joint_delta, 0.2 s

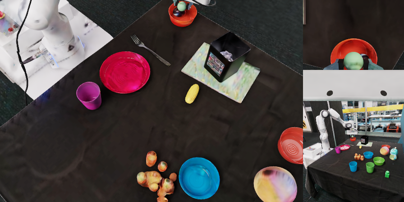R joints 38 -2 12 -134 0 134 -12, 320 384 99, 0 0 -100, -95 -32 0, 35. Camera 749 -270 775, -31 34 -89, 74 67 0

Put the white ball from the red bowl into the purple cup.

R500500500503502495497496
